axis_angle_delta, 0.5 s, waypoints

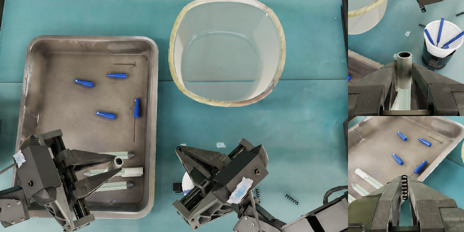R -52 -18 196, 64 65 -41, 68 -73 -10, 5. L -74 97 189, 36 -80 -48, -91 -42 2, 17. Camera -157 -4 812, 26 0 -97, 1 -100 0

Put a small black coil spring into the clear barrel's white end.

right position: -1.3 5.7 2.6; rotation: 0.95 -0.30 -0.10 17.2; gripper: 0.0
left position: -0.9 0.6 -0.5; rotation: -0.94 0.01 0.33 10.6; gripper: 0.0
